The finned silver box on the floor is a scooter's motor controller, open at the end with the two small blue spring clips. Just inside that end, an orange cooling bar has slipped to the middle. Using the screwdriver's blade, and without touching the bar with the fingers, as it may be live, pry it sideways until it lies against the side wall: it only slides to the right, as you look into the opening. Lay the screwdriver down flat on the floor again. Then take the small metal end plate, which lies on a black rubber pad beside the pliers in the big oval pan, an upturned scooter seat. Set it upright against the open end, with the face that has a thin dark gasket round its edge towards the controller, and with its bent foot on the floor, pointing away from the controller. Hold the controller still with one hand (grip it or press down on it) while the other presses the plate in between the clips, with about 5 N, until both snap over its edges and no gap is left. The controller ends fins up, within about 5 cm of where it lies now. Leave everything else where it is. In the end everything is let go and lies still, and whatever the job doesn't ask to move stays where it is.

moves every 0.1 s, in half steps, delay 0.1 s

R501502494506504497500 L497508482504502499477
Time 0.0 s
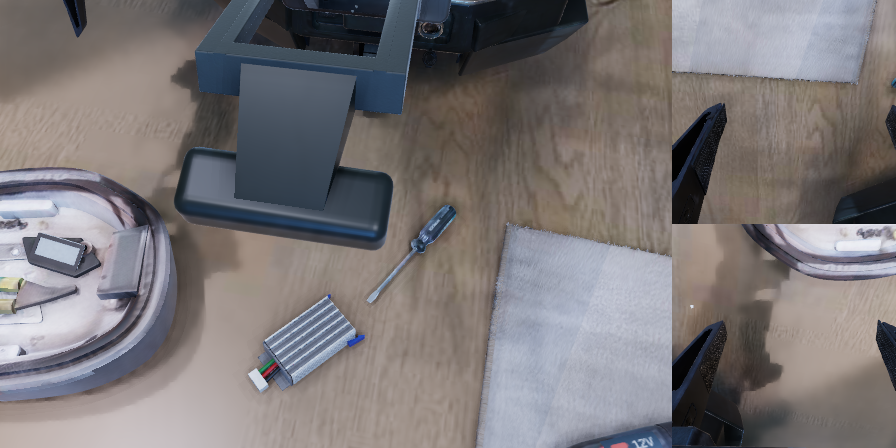C559 R424606369500597476400501502093 L585603340498596471402504520093

R502504486509508492500 L494516465506504499477
R502512467518516487500 L485542438512508498488
R508520452525522481500 L478564417516512497500
R515536436531524480500 L474592421519512491500
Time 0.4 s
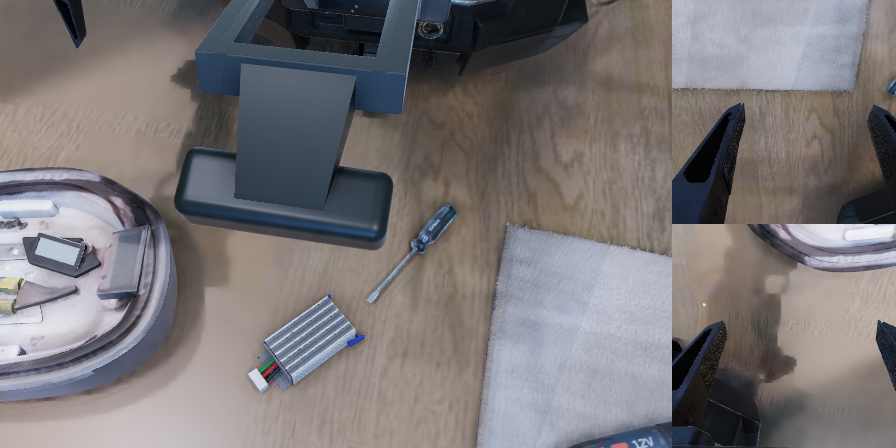C559 R424608365505599485401507512093 L583608331498597475403504525071

R520550428535524480500 L442608437519516503500
R506534452524516496500 L450574470514512508500
R531544446517512495500 L459580487512512498500
R558558427520518486500 L447598489511514496500
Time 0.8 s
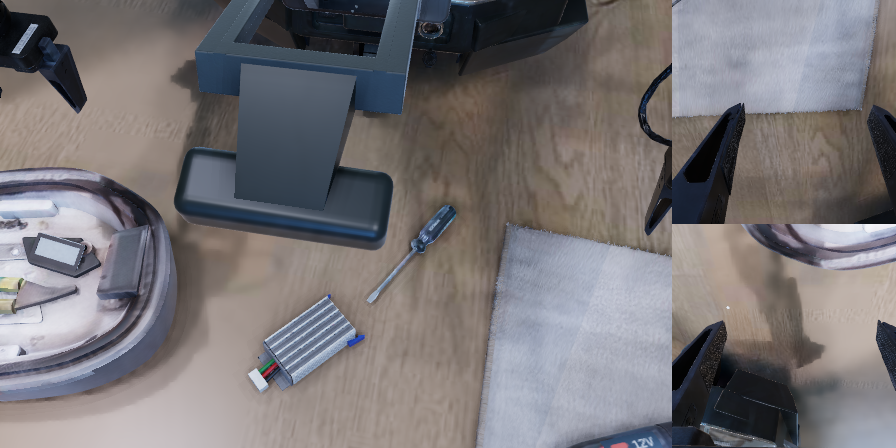C559 R425616355509600503405508530093 L576624319498599484406504533071

R580582411520516486500 L427624513516518499500
R566588414516520499500 L426622529514518498500
R576586424510518500500 L424614552512520498500
R577586426507520505500 L422606564512520498500
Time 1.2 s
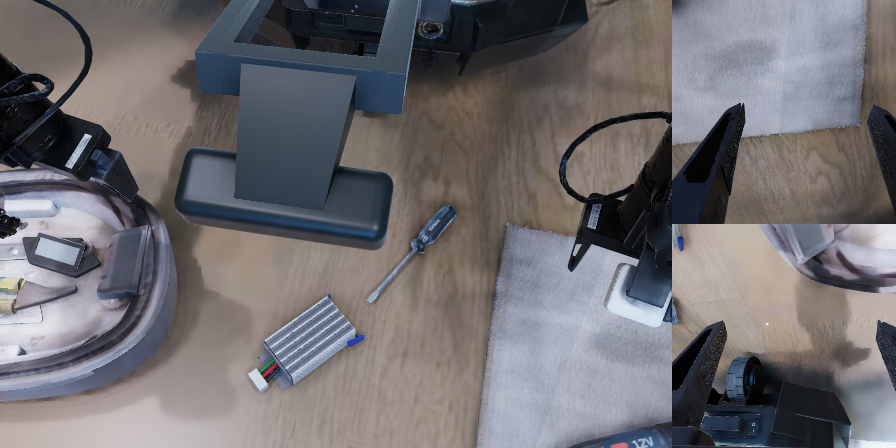C559 R438631339515598513411507545093 L564646321499600491410503543071

R586586432503522504500 L425596584510518498500
R588586436499522504500 L427588594508518501500
R590586446497522507500 L432574613510520500500
R595588449497524507500 L437564620508520499500
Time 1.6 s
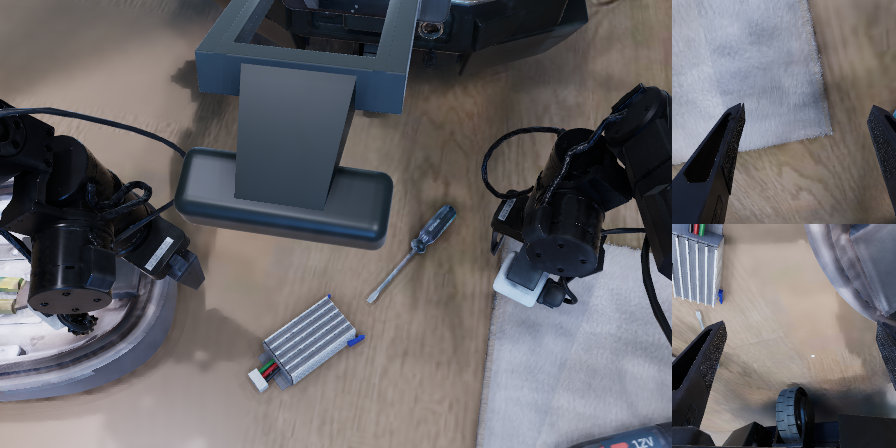C559 R454648327512598513419502559093 L550665337499600496416501554071

R599588461495526507500 L438554614506518499500
R601588464493528507500 L437548604504514499500
R594584478495524505500 L432542575502508500500
R584582483493522505500 L428540551
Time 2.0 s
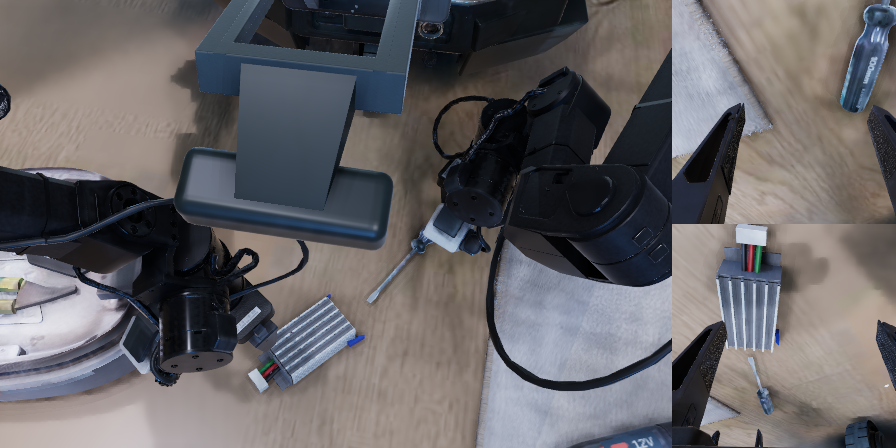C559 R472666320507599508432499573093 L539675357500600500423500563071

R555560489495516505500 L442528526
R533542492498508500500 L458518513
R513518492 L479508508
R502504487 L491504506
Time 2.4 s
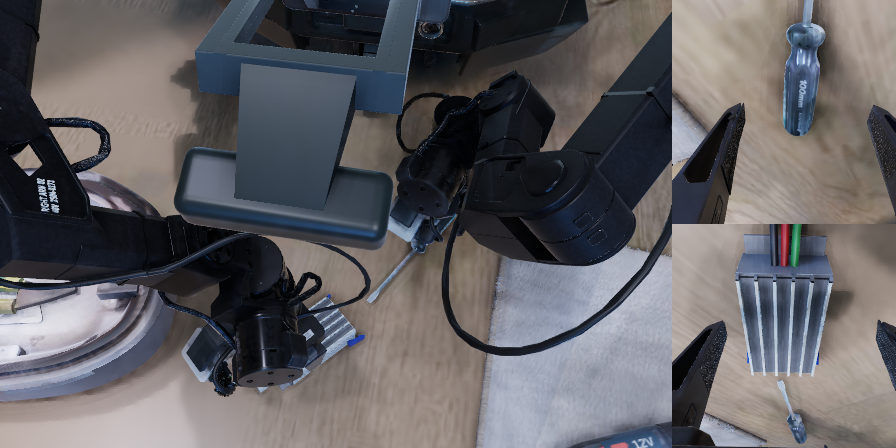C559 R483677320506600506438498579093 L529681362500600500423500564071

R499500492 L496500503
R499498492 L499500504
R499498492 L499500504
R497498492 L499500504
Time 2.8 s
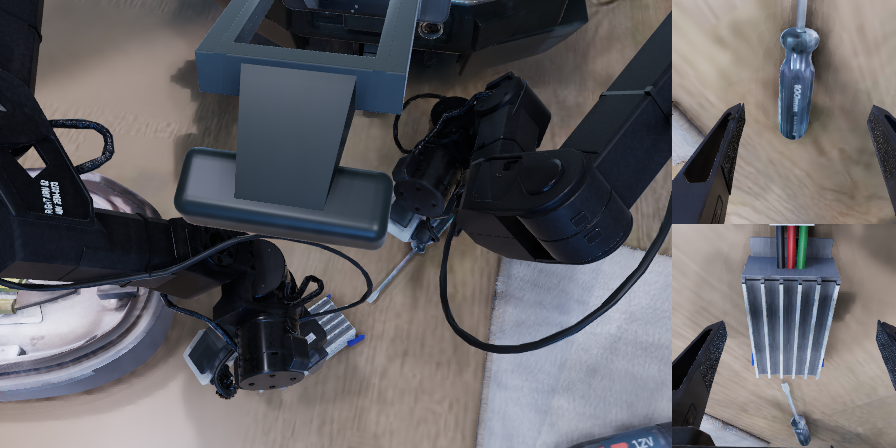C559 R483678319506600506439499579093 L529681362500600500423500564071

R497500494 L498498502
R499500496 L498498502
R499500496
hold
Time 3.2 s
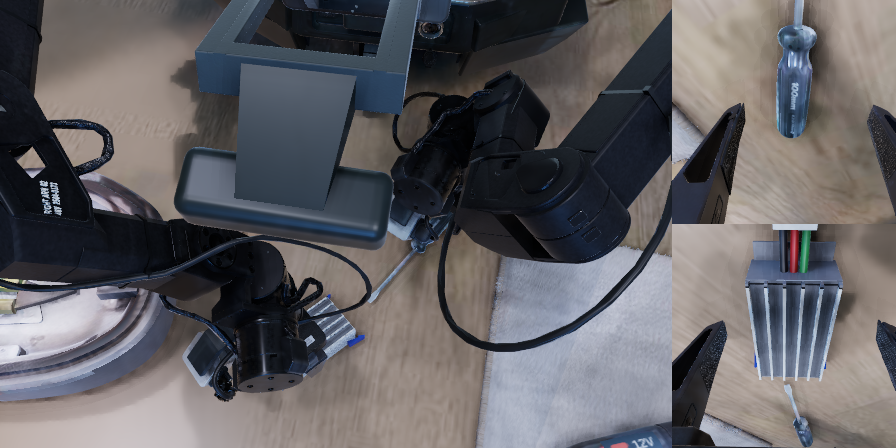C559 R483678319506600505439499579093 L529681362500600500423500564071

hold
hold
R499512496500500500485 L502512498500502500475
R499526494500500500485 L503526493500502500475
R499540492500500502492 L505536491500502500487
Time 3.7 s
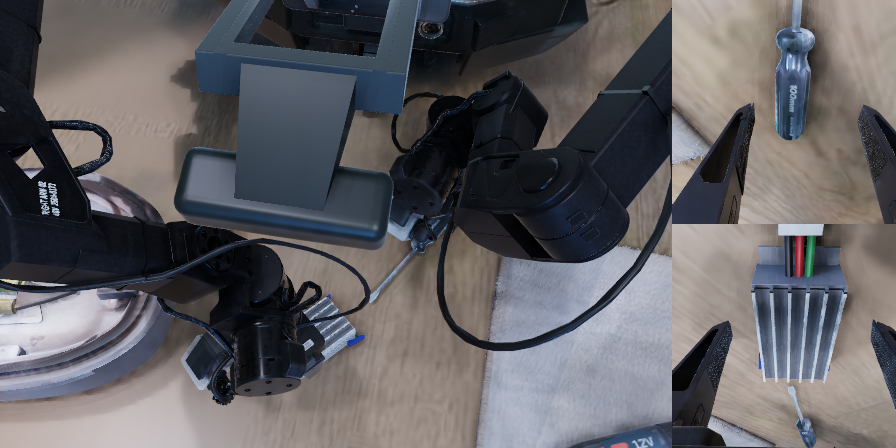C559 R483679317506600504440500580083 L528682362500600500423500564054

R500548502 L509540490
R503536506 L505530495
R501522506 L504520499
R503510504 L502510500
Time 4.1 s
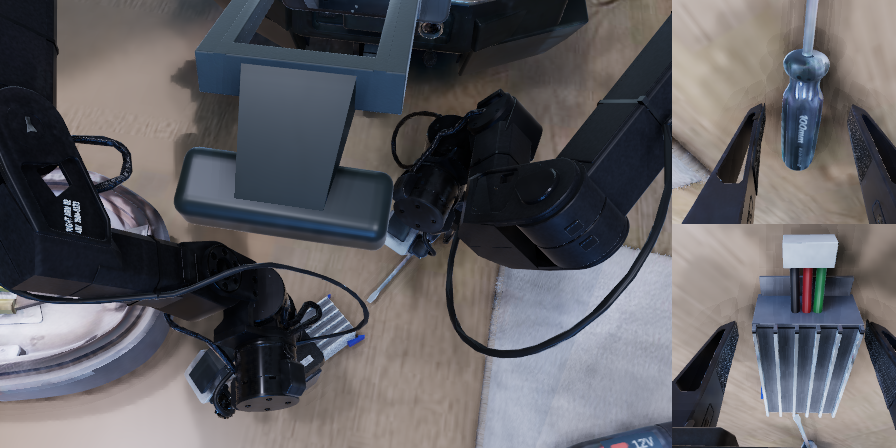C559 R482685316505600505441499580079 L529688361500600500423500564047

R500506502 L502504500
R501504504
R501504506
R501502506
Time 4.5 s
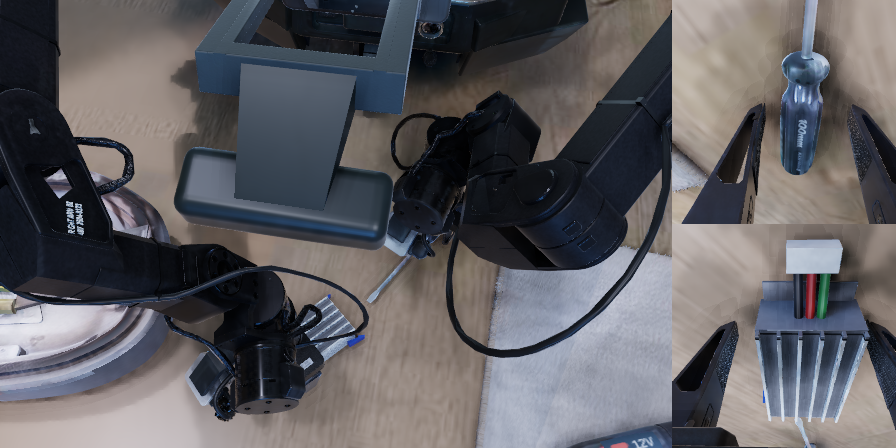C559 R482686316505600504441500581079 L529688361500600500423500564047

R501502506
hold
hold
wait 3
R498500502500498500460 L500500500500500500460
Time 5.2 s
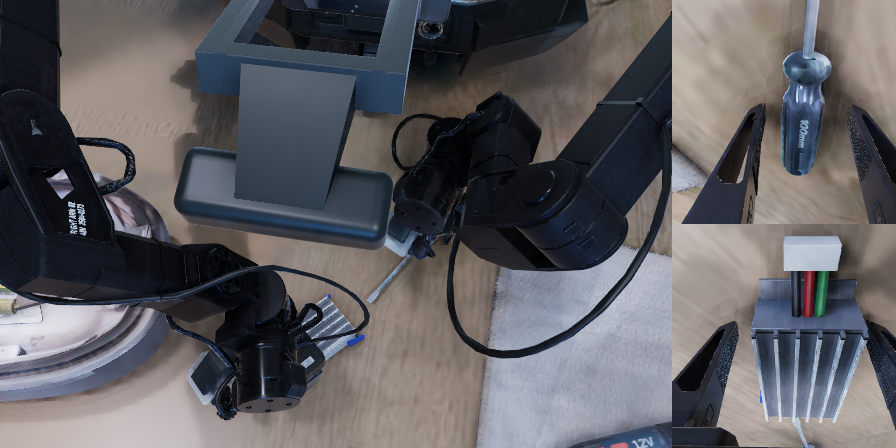C559 R483686316505600505440499580079 L529689361500600500424500565047

R499500504500498500460 L500500500500500500460
R498500502500500500460 L500500500500500500469
R498500500500500500460 L500500500500500500477
R498500500500500500460 L497494494500500500477
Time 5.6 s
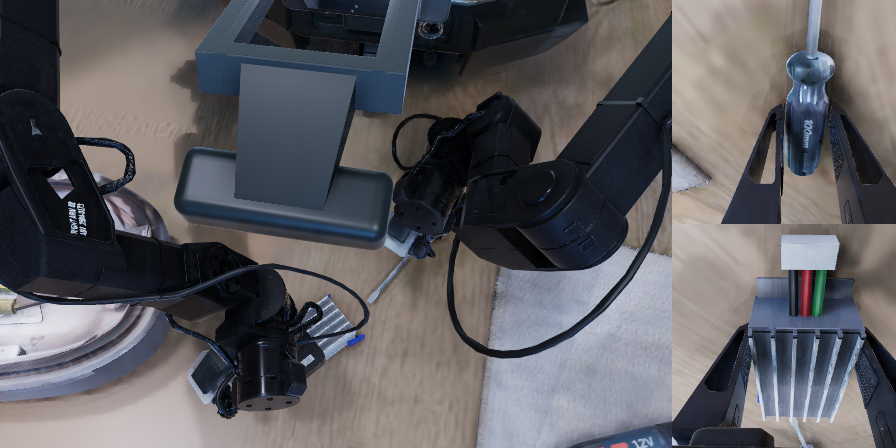C559 R483686317505600505440499580057 L529689361500600500424500565024

R498500500500500500460 L496486490500500500477
L490484477504502497490
L482484465506506497490
L477490461504504497490
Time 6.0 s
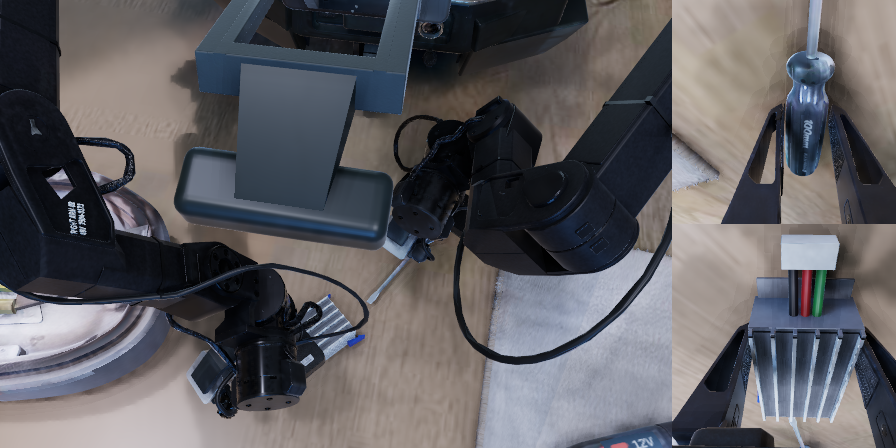C559 R482686317506600505440500580057 L529687360502600503425499567024

L480494467502502498490
L489496484
L495496493
L496498499
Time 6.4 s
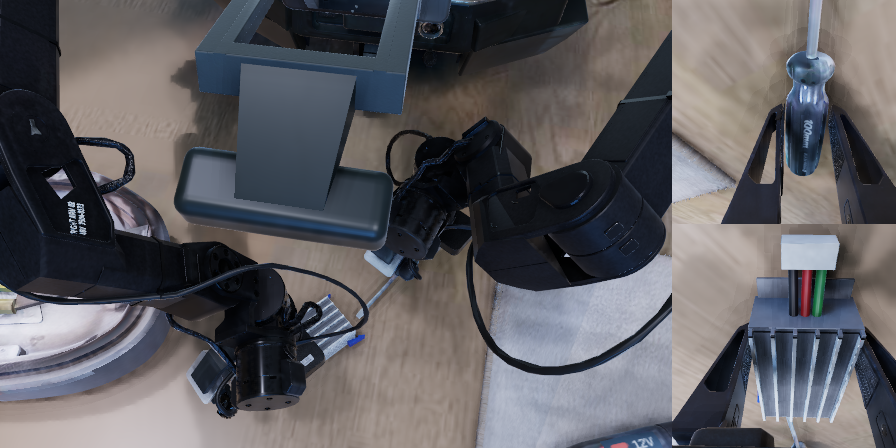C559 R482686317506600505440500580057 L527687355504600505427499568024

L496498499
L496498499
L498496500
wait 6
L495500495
L488502490
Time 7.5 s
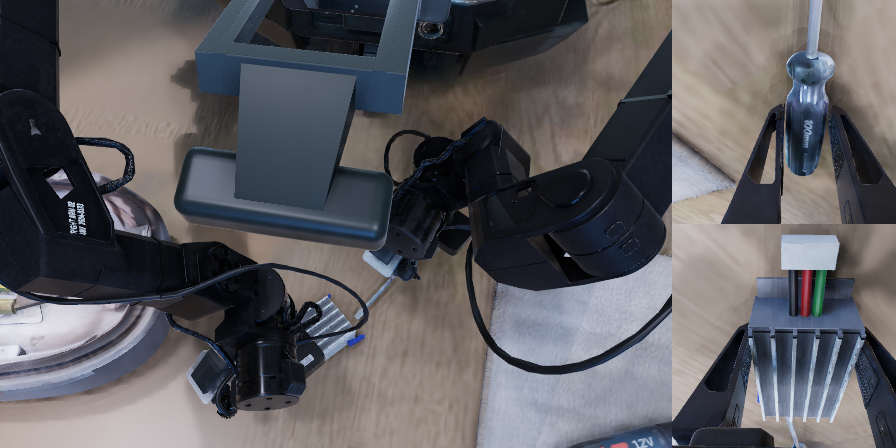C559 R482686317506600505440500580057 L526686355503600505427499568024

L481502483
L474502476
L476500480498502500490
L479500485
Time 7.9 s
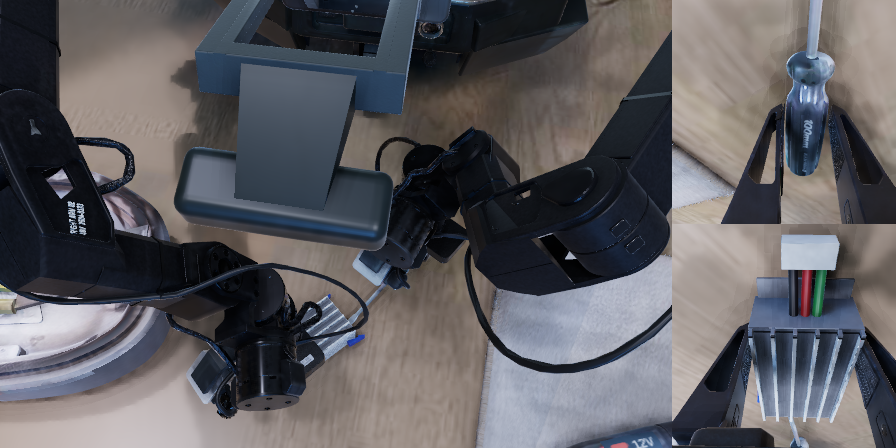C559 R482686317506600505440500580057 L523686351504600505427500568024

L489500496500508500490
L496500501502514500490
L500502502502516500490
L500502502500516500490
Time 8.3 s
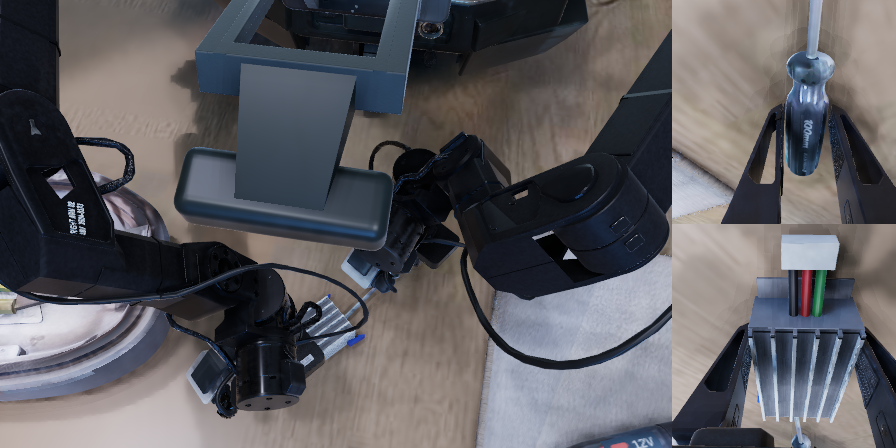C559 R482686317506600505439499580057 L521686350504600504431500572024

L501502504500518500490
L501500506502518502490
L501500508502514502490
L501500508502512502490
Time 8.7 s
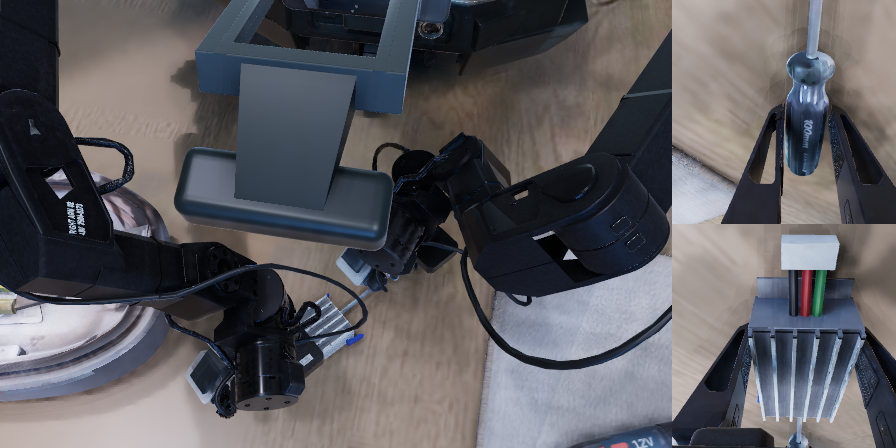C559 R482686317505600505439499579057 L521686349505600502439501579024

L500502510502508500490
L500502510
L499500508
L500500510
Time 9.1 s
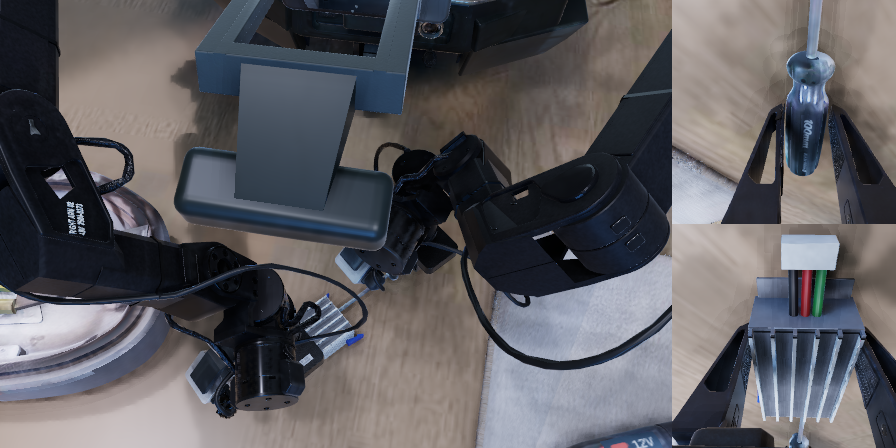C559 R482686317505600505439499579057 L521686349505600502441501581024

L500500510
L501502508
L501502508
L501502506
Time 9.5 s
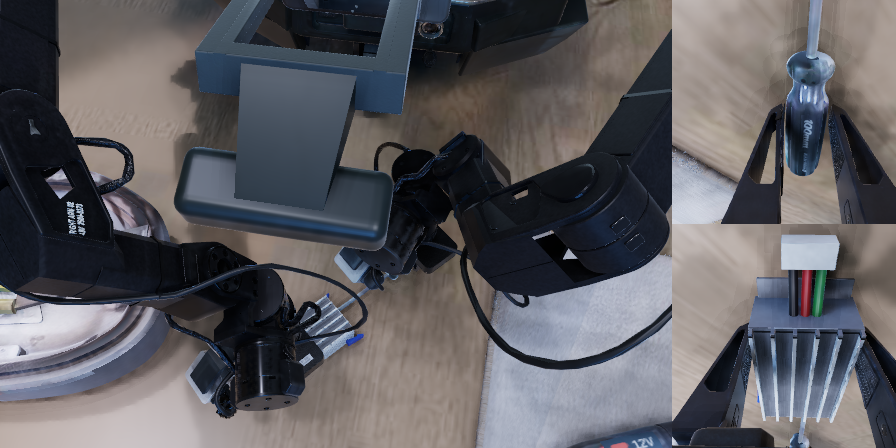C559 R482686317505600505439499579057 L521686349505600502441501581024

L501500504
hold
hold
L499500504500502500490
L497500505500504500490
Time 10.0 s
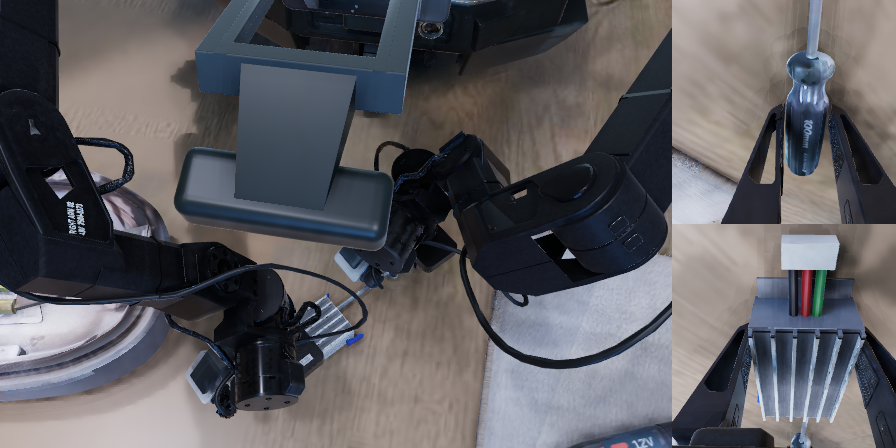C559 R482686317505600505439499579057 L521686350505600502442501581024

L497500505
L497500505
L497500505
L497498505
L497498505
L497498505
L499500504
L499500504
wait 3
L502500502502498502490
L504498499502494502490
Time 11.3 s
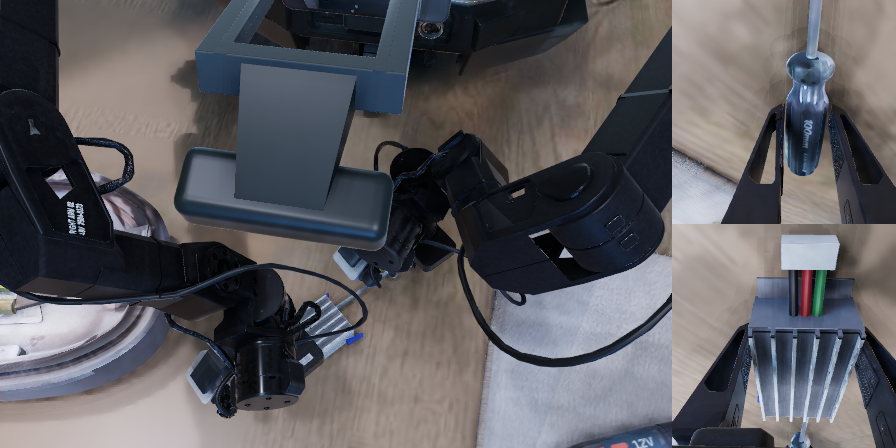C559 R482686317505600505439499579057 L521687350505600502443502582024

L515498504500490500490
L527500505500488500490
L538502510500486498490
L548504510497484496490
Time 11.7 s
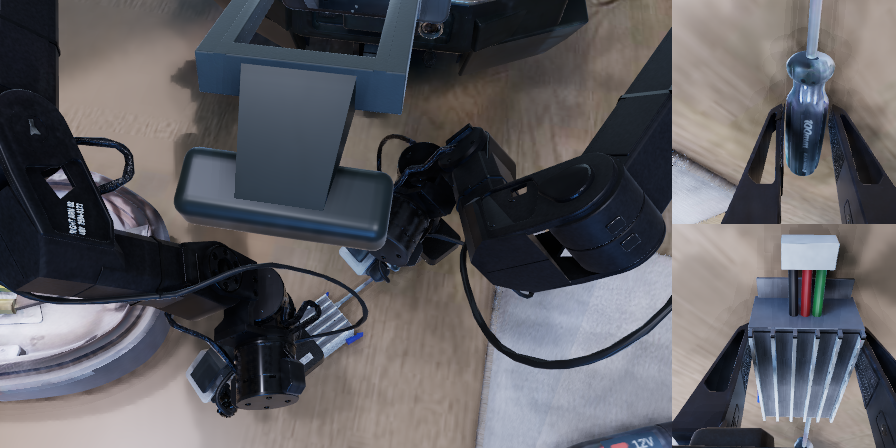C559 R482686317505600505439499579057 L522686353502600504439498579024

L543504503493472497490
L535504492491460495490
L528504485491458497490
L526502485491458497490
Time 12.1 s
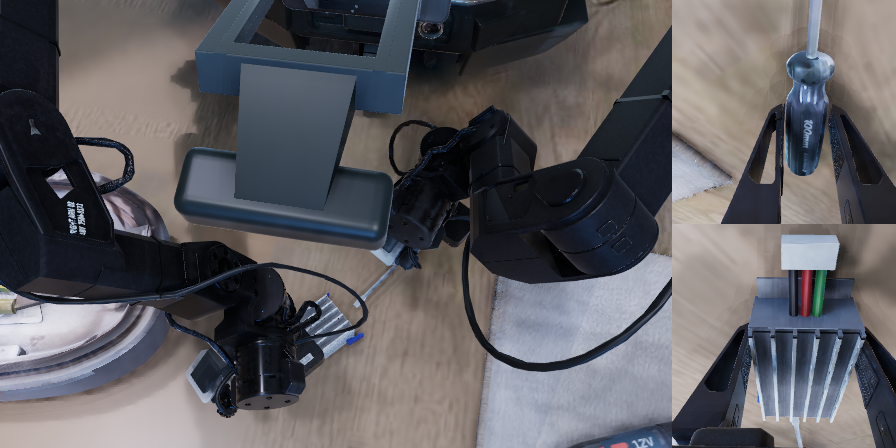C559 R482686317505600505439499579057 L527685357500600505427497568024

L528504485491458497490
L528504487491458497490
L528512485491468497490
L526518485493478497490
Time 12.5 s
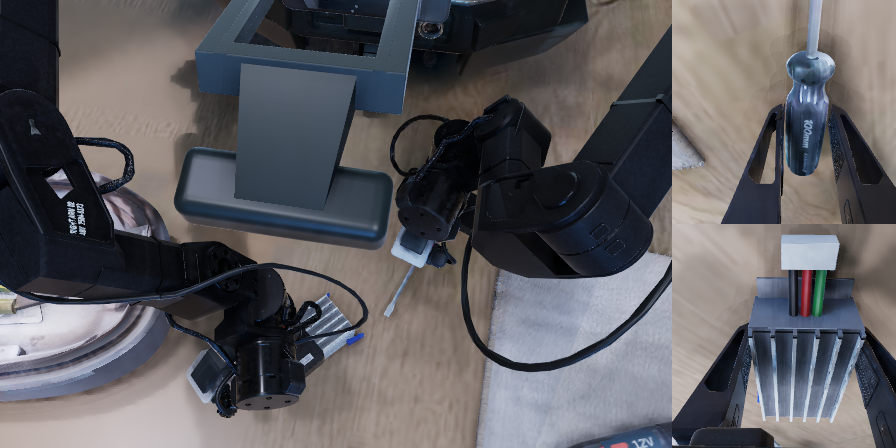C559 R482686317505600505439499579057 L530685359498600503413497549024

L521520482493484495490
L519520479493490495490
L512514478493492495490
L512510474493490495490
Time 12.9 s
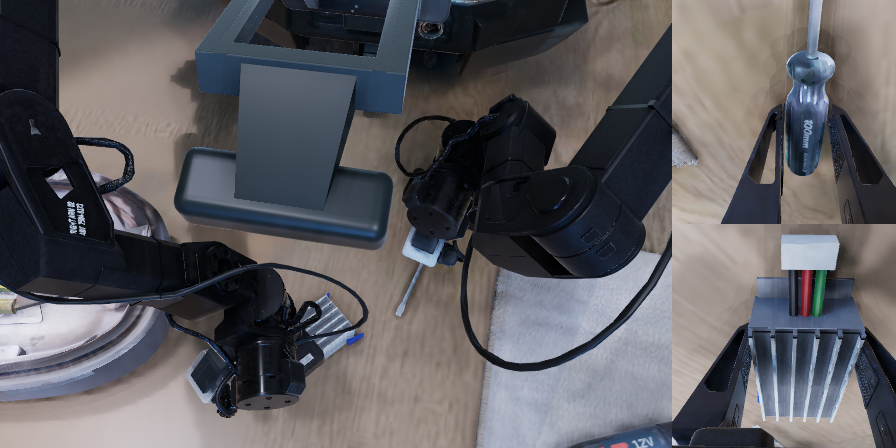C559 R482686317505600505439499579057 L532687361498600503411497545024

L510506474493492495490
L510506474493492495490
L510506474493490497490
L510506474493490497490
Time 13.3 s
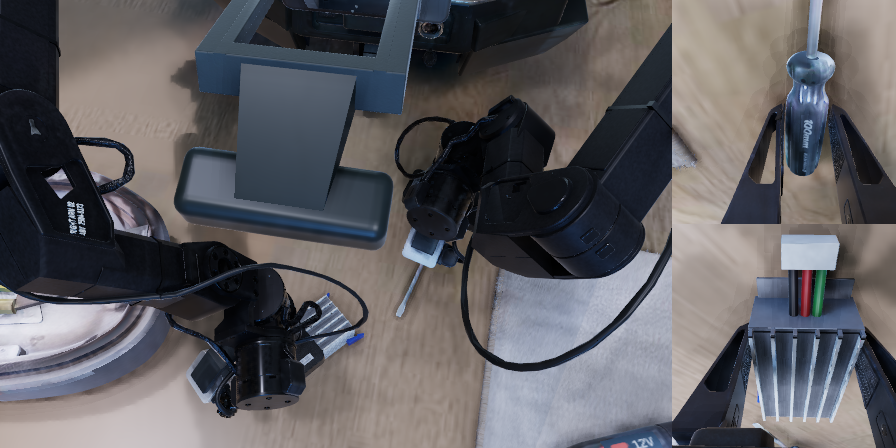C559 R482686317505600505439499579057 L532688360498600503411497545024

L509504480495494497490
L504502485
L502500487
L501500496
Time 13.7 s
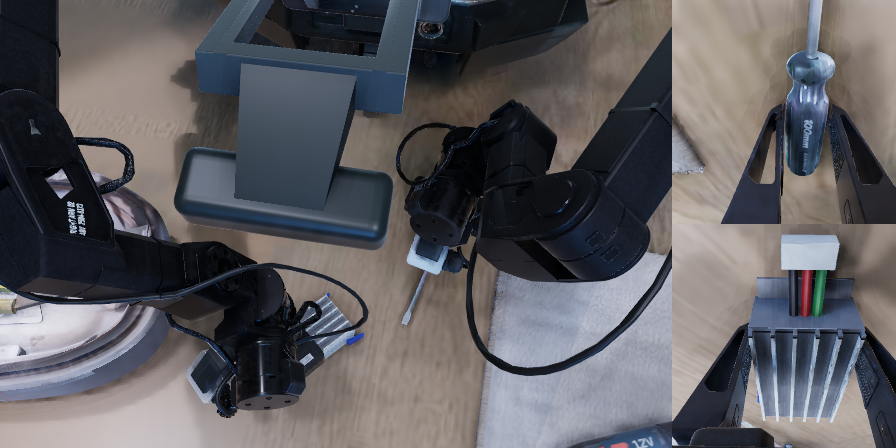C559 R482686317505600505439499579057 L533688358499600501409499542024

L502500498
hold
hold
R500500500500500500524 L500500500500500500537
R500500500500500500524 L500500500500500500537
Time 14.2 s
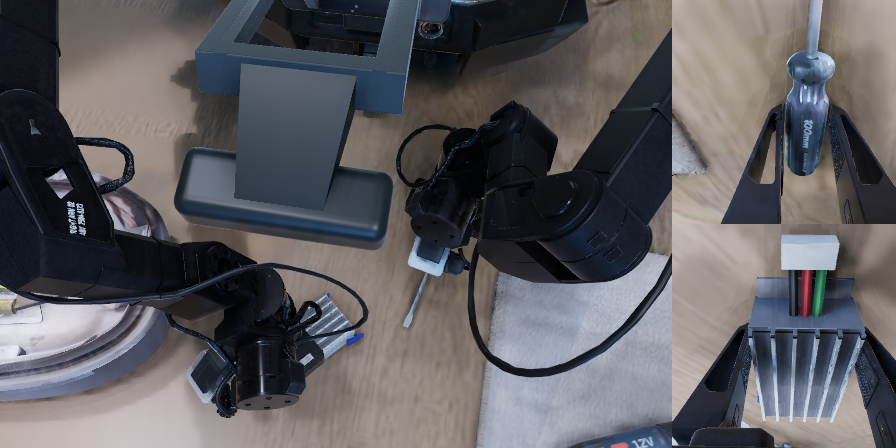C559 R482686317505600505439499579058 L533688358499600501409499542027

R500500500500500500519 L500500500500500500529
L500500500500500500510
hold
hold
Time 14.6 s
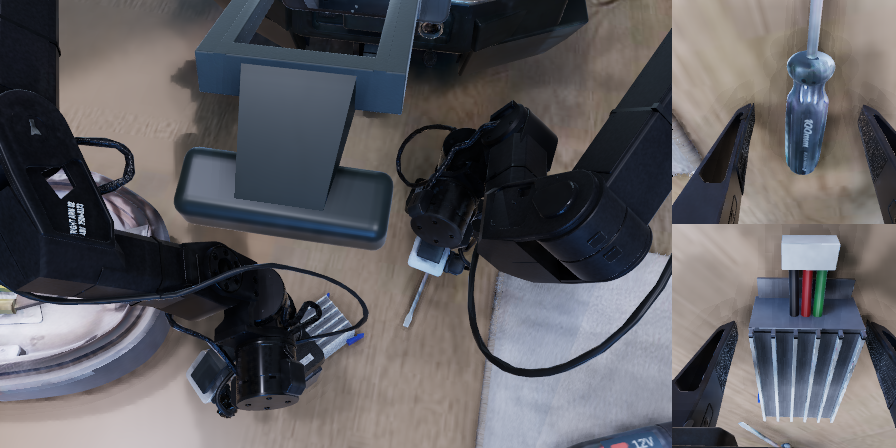C559 R482686317505600505439499579079 L533688357499600501409499542060

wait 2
R500490500 L500490500
R500480500 L500480500
R494454503 L495466493500488500500
R490430500500498498500 L485456486502476500500
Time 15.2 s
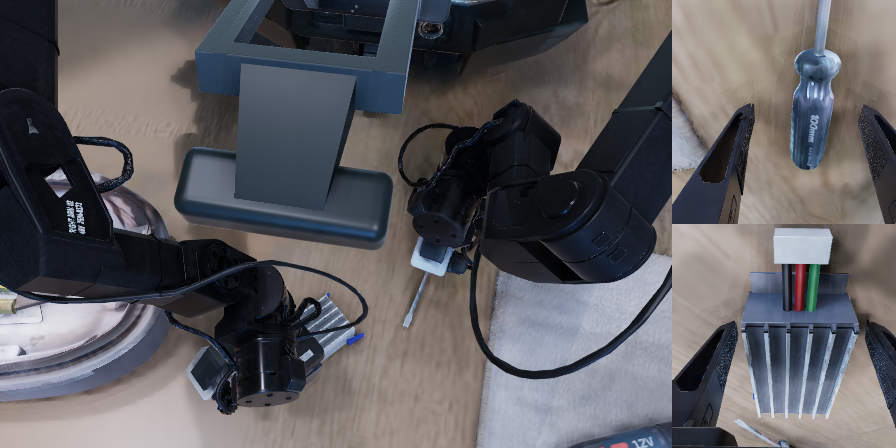C559 R482685318505600506439498579079 L533686357500600500408500539060

R468414505503492495500 L473460470506454501500
R447410513507488495500 L467468459508434501500
R423416523511482494500 L466480453509424503500
R412424529513478492500 L466488457509420505500
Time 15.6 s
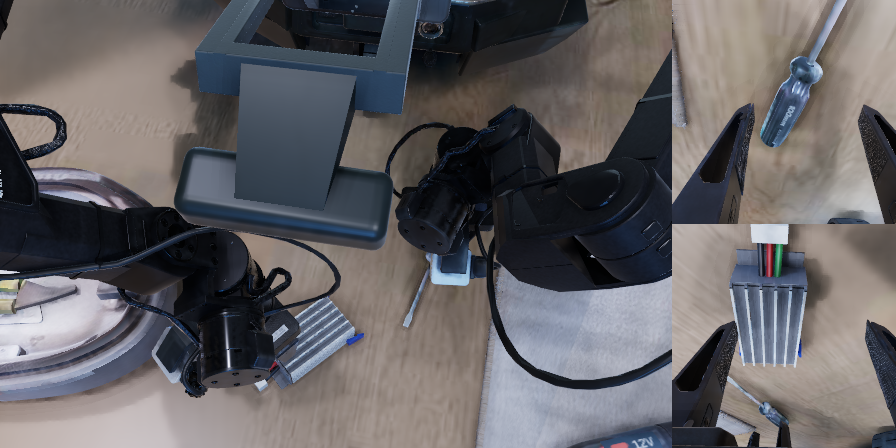C559 R475669320508599510434498575079 L529680351500600506400500500060

R394440534515476491500 L474496466509418507500
R386452536517476491500 L477500470509418507500
R380466537517476493500 L483502472509418505500
R379476539517474495500 L483502472507418507500
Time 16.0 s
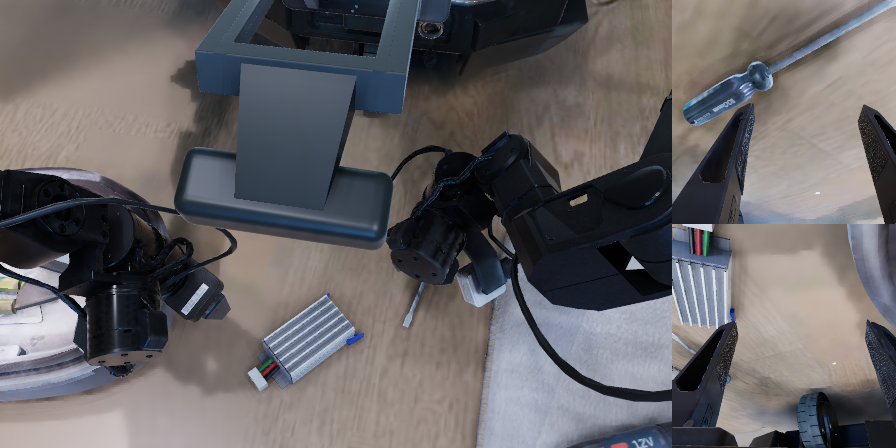C559 R456658327514596523421497561079 L524678345491599510419499441060

R375484542517474495500 L481504473506418509500
R375488542517476495500 L481506471504418510500
R373494540517476495500 L481506471502418510500
R375498540517476495500 L483506474502418512500
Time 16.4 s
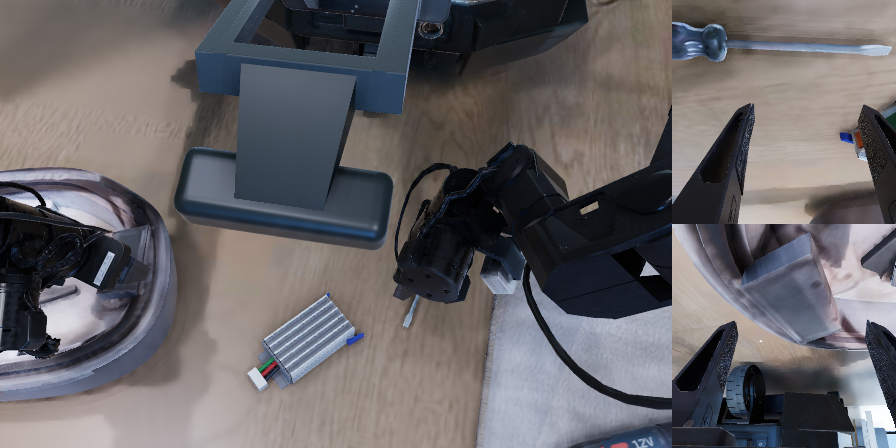C559 R433656335516591537410498543079 L520679338480598505470498404060

R392510531514480498500 L484510480502420512500
R409522528514484500500 L487514486502422510500
R445530522510490500500 L486516490500426510500
R469534511506496501500 L488520490497432509500
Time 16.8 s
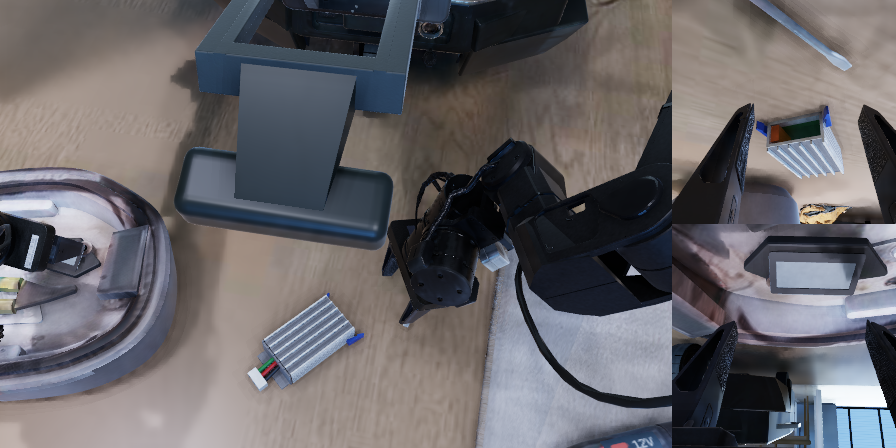C559 R413658341513587548404498529079 L517680332472596490532499405060

R492526503 L491518497499452504500
R496520501 L491512497498470502500
R498508498 L496506499498486502500
L496502503
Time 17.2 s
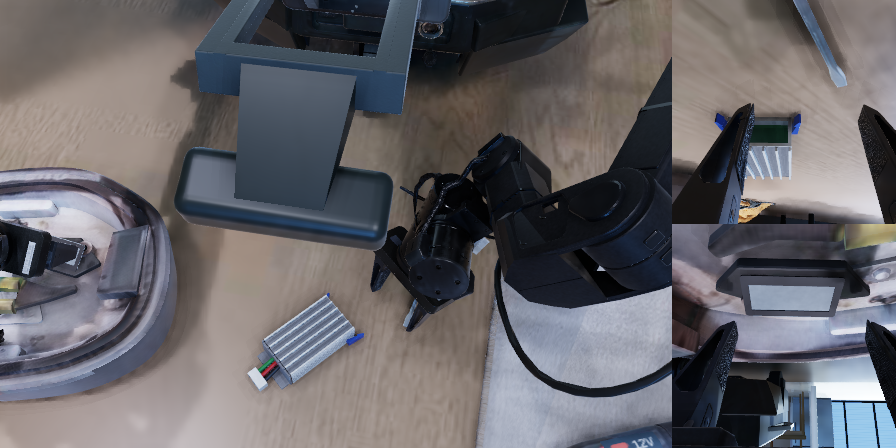C559 R411662342512586550404498528079 L516683331475595480560500420060

L497502507
L497502507
L499502506
L497500505
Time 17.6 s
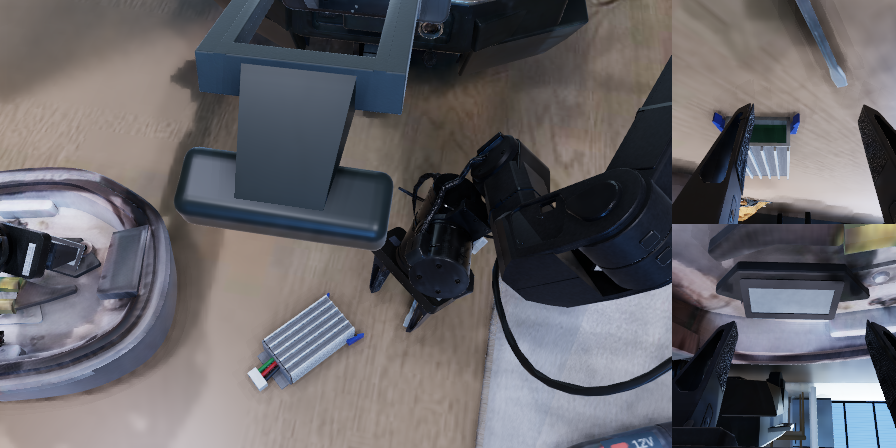C559 R411662342512586550404498528079 L516683331474595480561499420060

hold
hold
hold
hold
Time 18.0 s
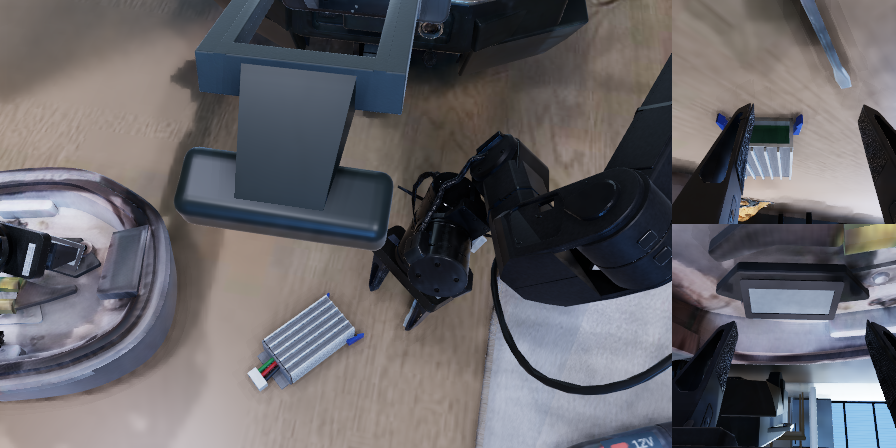C559 R411663342512586549404498528079 L516683331474595480560500420060

hold
R504508501
R506516501500502500500
R509526503500504500500
R511530504
R511526504
R506520501
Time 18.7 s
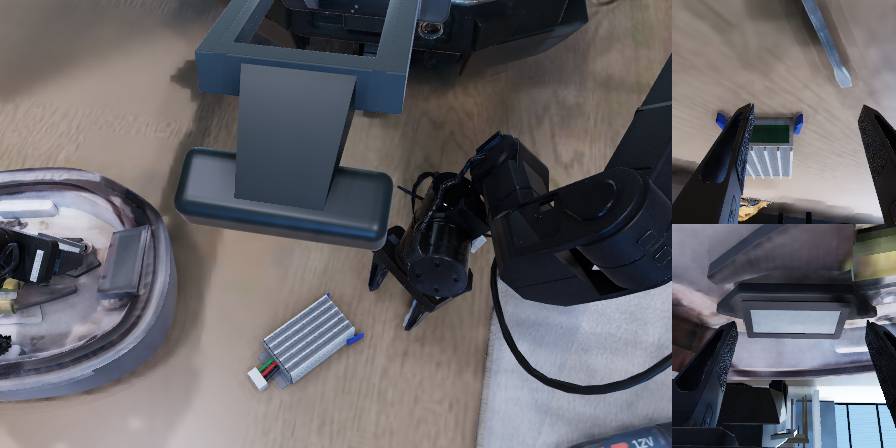C559 R412667342513586549404498529079 L516683331474595480560500420060

R504514499
R504510499
R504506501
R504504501
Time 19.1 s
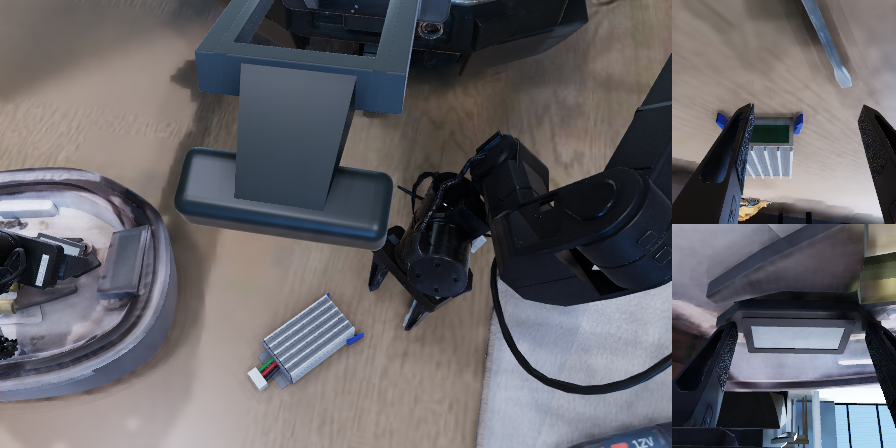C559 R412669342513586549404498529079 L516683331474595480560500420060

R504504501
R504502501
R504502501
R502504502
R502502502
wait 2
R502504500500502500475
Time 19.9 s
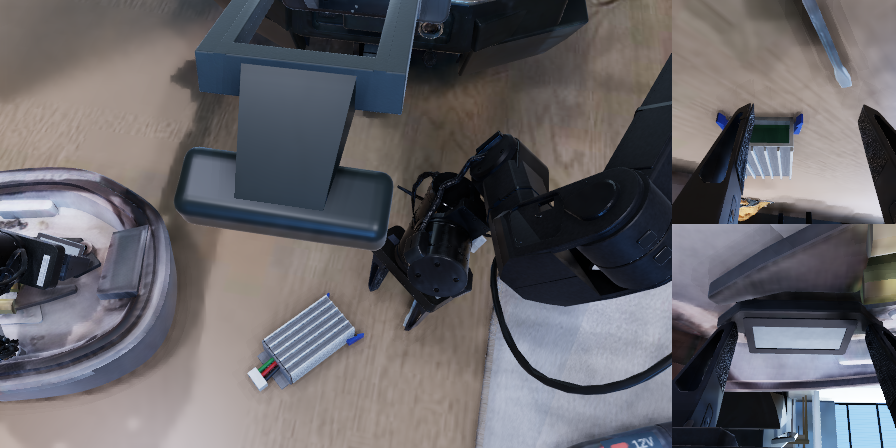C559 R412669342513586549404498529079 L516683331474595480560500420060

R502504500500502500475
R498504500500500500485
R498504500498498500491
R498504500498500500491
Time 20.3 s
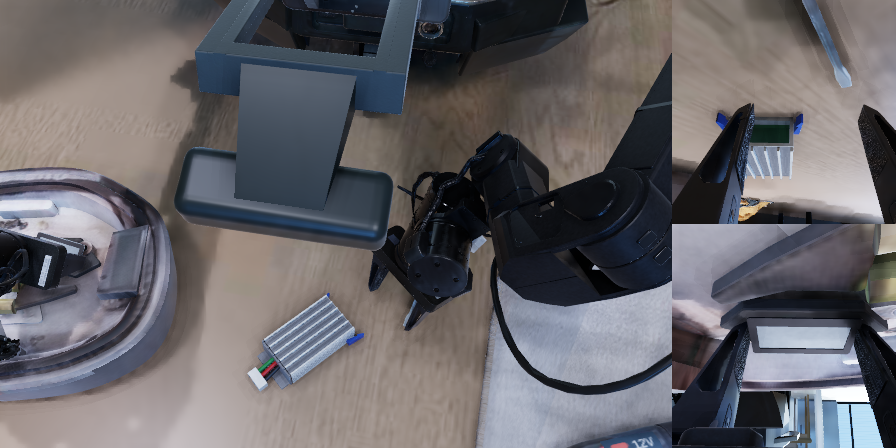C559 R413669342514586549405498530063 L516683331474595480560500420060

R498504498498500500491
R498504498
R498504498
R498504498
R498504498
R498504500
R498504500
R498504498
R498504498
hold
R498504500
R498504500
R498494500
R498484498
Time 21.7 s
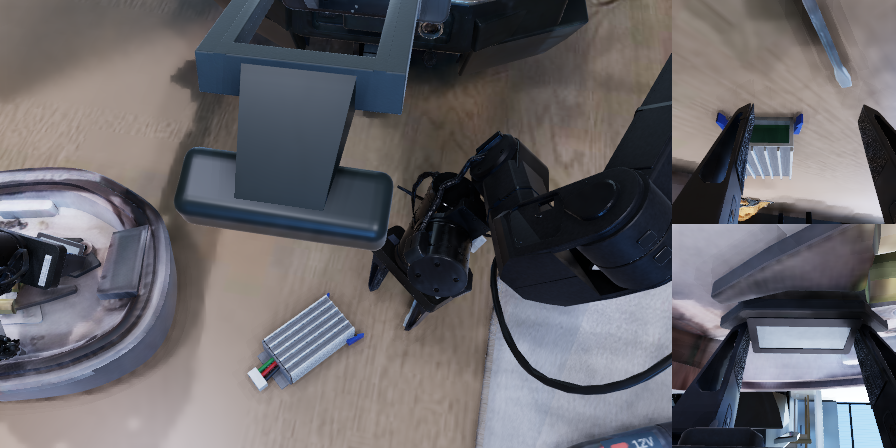C559 R413669342514586549405498530063 L516683331474595480560500420060

R508460497497494496490
R518436497494486491490
R549426492484468476490
R573428489476452466490
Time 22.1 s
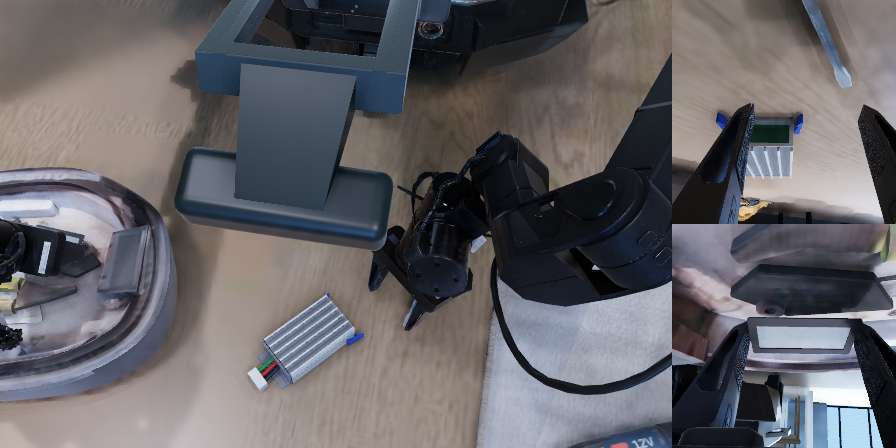C559 R415663342514587547402504522063 L516683331474595480560500420060

R596448494470438456490
R605466494467430449490
R611480495466428445490
R607486496467426447490
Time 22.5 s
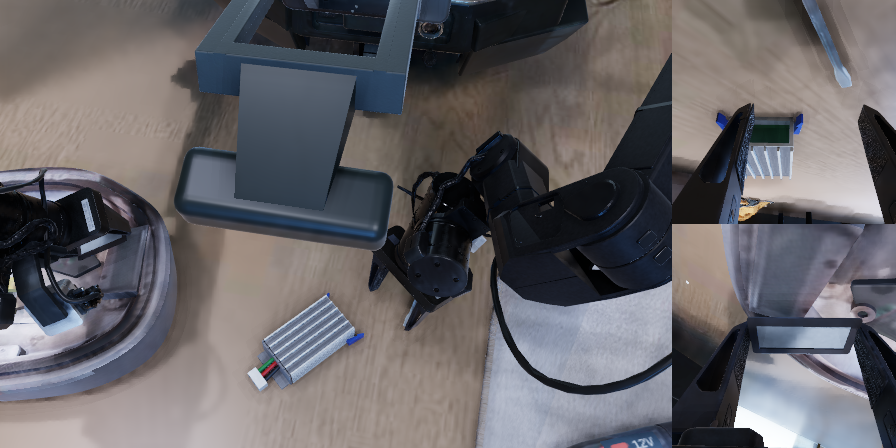C559 R434656339525591535411535471063 L516683331474595480560500420060

R608496494465426447490
R611504495467426447490
R613516499468426447490
R637522495469428436490
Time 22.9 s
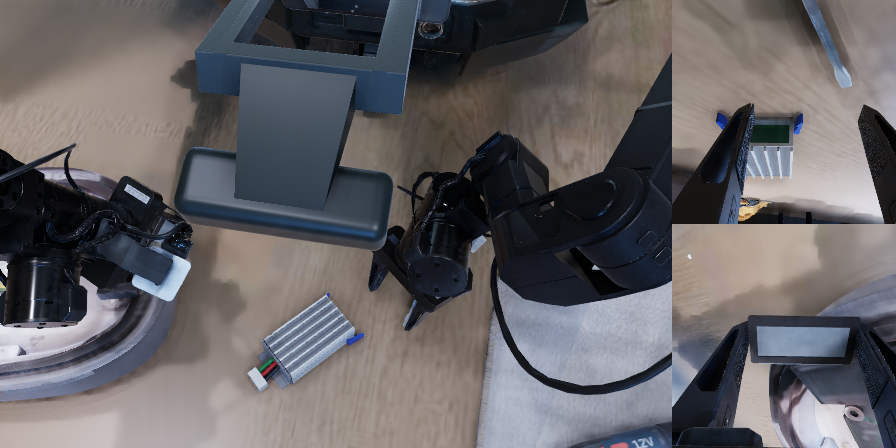C559 R454657337539587530459545421063 L516683331474595480560500420060

R619530494467428447490
R614528491467428447490
R612532489471434452490
R610536489474442458490
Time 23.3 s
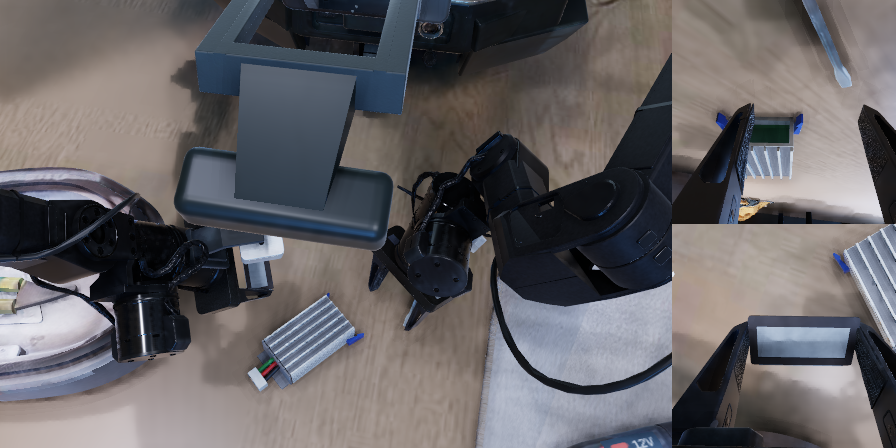C559 R479663336555576536524527407063 L516683331474595480560500420060

R604542490480454465490
R598546489485462470490
R569552490492476477490
R545554492497486482490
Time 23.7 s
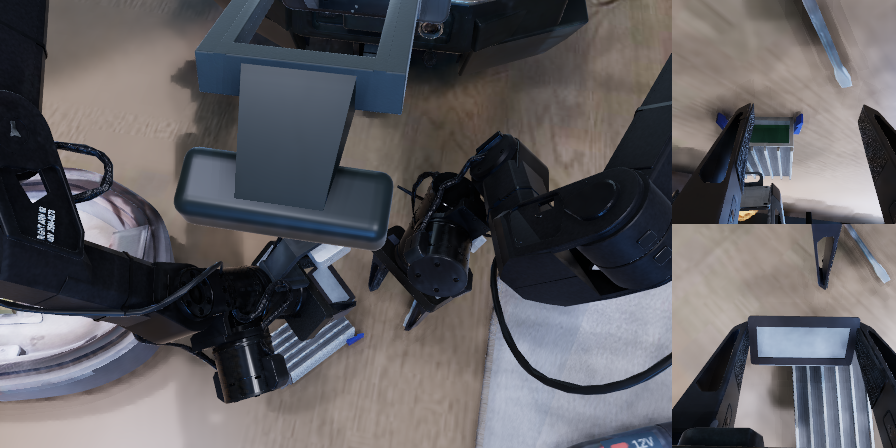C559 R500673335559567544557504418063 L516683331474595480560500420060

R513548492502494489490
R494542489505500495490
R484528491
R486512488
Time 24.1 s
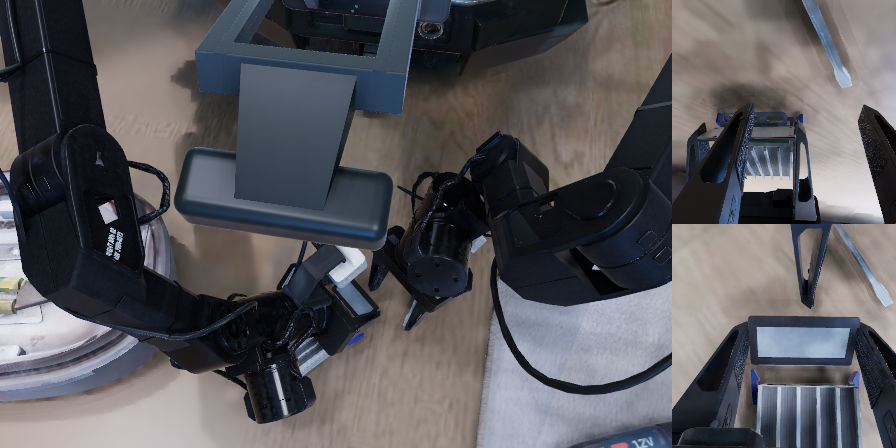C559 R505682335562562548561501421063 L516683331474595480560500420060

R490500491
R488498490
R489496494
R489496496
